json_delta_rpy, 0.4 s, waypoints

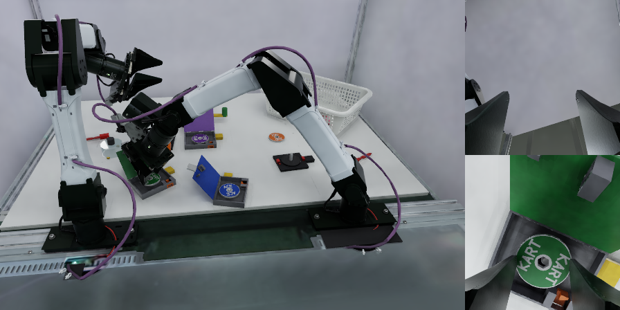R 194 199 35, 35 49 -80, 81 -59 -1, 55. L 373 161 255, 16 -89 -43, 93 0 36, 72. Camera -575 52 607, 82 -9 -56, -11 -99 0

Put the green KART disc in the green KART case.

{"right": {"position": {"x": 1.9, "y": -3.2, "z": 2.1}, "rotation": {"roll": -0.1, "pitch": -0.4, "yaw": 0.0}, "grip": 0.16}, "left": {"position": {"x": 0.2, "y": 0.0, "z": 0.2}, "rotation": {"roll": -0.1, "pitch": -0.1, "yaw": 0.0}, "grip": 0.80}}
